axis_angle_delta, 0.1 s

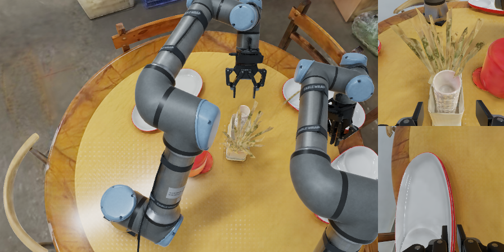R 574 -292 142, -53 -33 -78, 23 83 -51, 14. L 532 70 225, -67 -37 -64, -46 89 -3, 66. Camera -25 -24 1316, 31 18 -93, 50 -87 0

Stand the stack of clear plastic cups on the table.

right position: 0.0 0.0 0.0; rotation: -0.98 0.18 -0.05 0.1; gripper: 1.4
left position: -0.3 -0.1 0.0; rotation: 0.61 0.79 0.01 0.2; gripper: 6.6
